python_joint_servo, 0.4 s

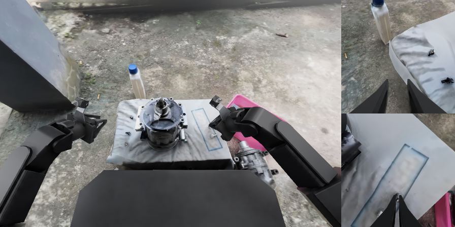R joints -5 30 27 -104 -33 18 62, 459 -135 260, 33 43 -84, 75 -66 -4, 4. L joints -12 -31 2 103 30 -23 -40, 471 275 278, 67 -36 -65, -47 -88 0, 29. Torso joints 322. Base. Camera 217 25 771, 50 -1 -87, 0 -100 1
right.servo_j([-0.094, 0.526, 0.477, -1.810, -0.572, 0.322, 1.076])
right.gripper.move(0.004)
left.servo_j([-0.213, -0.536, 0.033, 1.792, 0.530, -0.400, -0.699])
left.gripper.move(0.029)
torso.move(0.322)
base.move(0.000, 0.000, 0.000)

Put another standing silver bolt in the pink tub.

right.servo_j([-0.170, 0.702, 0.447, -1.713, -0.702, 0.524, 1.060])
right.gripper.move(0.000)
left.gripper.move(0.030)
base.move(0.000, 0.000, 0.001)
